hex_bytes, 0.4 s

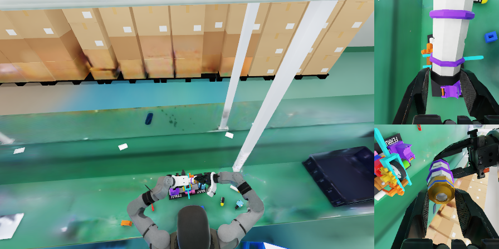R 47 856 339, -87 47 13, -48 -88 -1, 29. L -33 893 343, 50 80 33, 8 33 -94, 36. Camera 1129, -1 75 66, 100 1 0

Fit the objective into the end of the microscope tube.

7E67EB7FA8137D4700FFF7FC8258077EC7FF7F6FFF
